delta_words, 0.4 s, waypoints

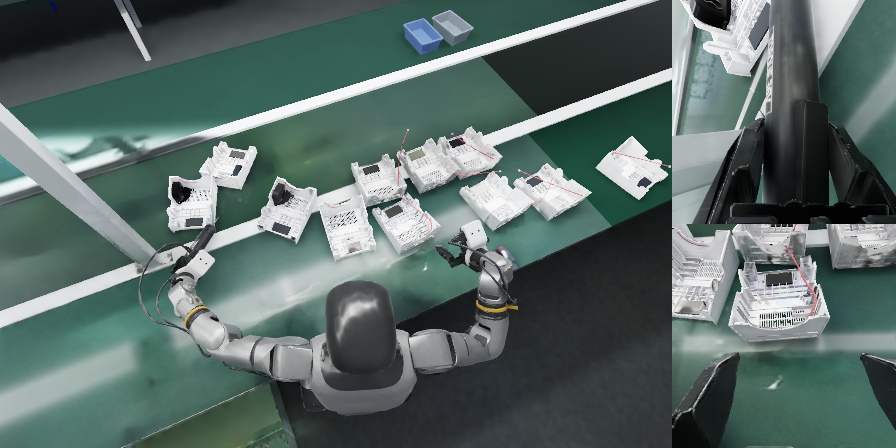R 303 889 435, -35 62 70, 91 5 41, 82. L -445 993 423, -28 60 75, 61 72 -34, 38. Camera 1053, -1 87 48, 100 1 0

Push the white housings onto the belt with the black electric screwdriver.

R right 0 open 1 L up 2 away 2 tipaway 1 close 38
